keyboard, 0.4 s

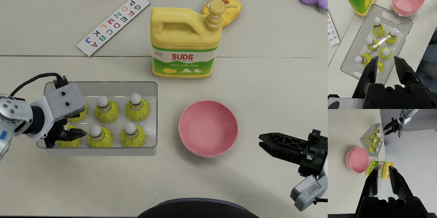R 175 550 168, -87 28 40, -22 -96 19, 22. L -167 616 222, 49 84 22, 40 1 -92, 36. Camera 742, 0 92 38, 100 0 0

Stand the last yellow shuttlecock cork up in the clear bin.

L> a4 r18 s2
